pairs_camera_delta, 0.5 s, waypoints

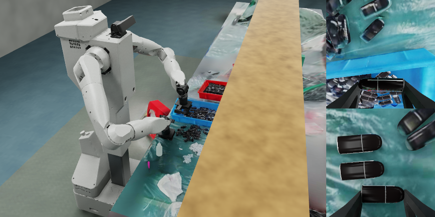R 33 201 1995, 16 56 81, 91 24 -35, 51. L 148 28 2084, 9 74 66, -88 -25 41, 51. Camera 1307, 0 -83 -56

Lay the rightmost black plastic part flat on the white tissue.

R: position x=+2 y=-8 z=-6 rotation rx=+0.0 ry=+0.0 rz=+0.0 grip=-41 | L: position x=+0 y=+0 z=+0 grip=-41
